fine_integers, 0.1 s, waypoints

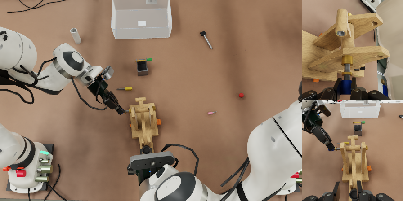R -40 12 297, 74 13 -66, 14 -99 -4, 30. L 175 131 160, -56 -63 -54, -66 -6 75, 20. Camera -239 -15 1154, 42 1 -91, 0 -100 -1
-3988,1164,29709,-27739,-1724,-12592,3032,17487,13077,16021,17719,-12050,-1524,2001

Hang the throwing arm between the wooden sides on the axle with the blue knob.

-4007,396,30333,-27977,-1903,-12791,3116,17459,13083,15972,17693,-12071,-1619,0
